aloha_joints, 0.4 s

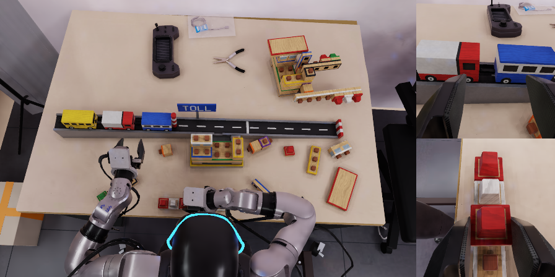R joints -64 -43 66 -30 57 43 10, 178 70 52, -3 76 -65, 100 4 0, 31. L joints -4 61 6 -32 -70 25 31, 332 235 144, 97 2 -26, 2 -100 0, 51. Camera 49 -6 985, 34 2 -94, 6 -100 0
[-0.076, 1.064, 0.098, -0.551, -1.218, 0.428, 0.542, 0.63, -1.117, -0.755, 1.157, -0.522, 0.993, 0.747, 0.168, 0.38]

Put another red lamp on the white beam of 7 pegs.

[-0.076, 1.064, 0.098, -0.551, -1.218, 0.428, 0.542, 0.63, -1.098, -0.749, 1.167, -0.516, 0.962, 0.727, 0.163, 0.00]
